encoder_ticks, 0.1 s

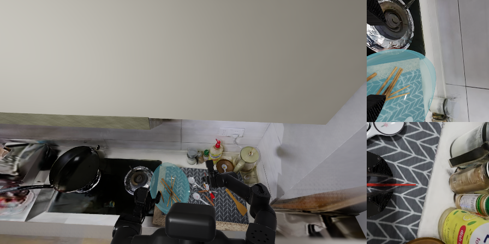R joints -55 -29 85 -65 -92 29 -29, 536 -149 22, 43 9 -90, 21 -98 0, 23. L joints 33 13 2 -139 8 45 -2, 376 231 182, 81 -11 -57, -16 -99 -3, 105. Camera -79 31 1390, 65 1 -76, 3 -100 2
1427,1722,3011,1308,996,2383,1713,23,2425,2192,2075,471,2142,2558,2027,105

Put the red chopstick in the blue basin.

1429,1726,3014,1320,1001,2379,1720,0,2425,2192,2075,471,2142,2558,2027,105
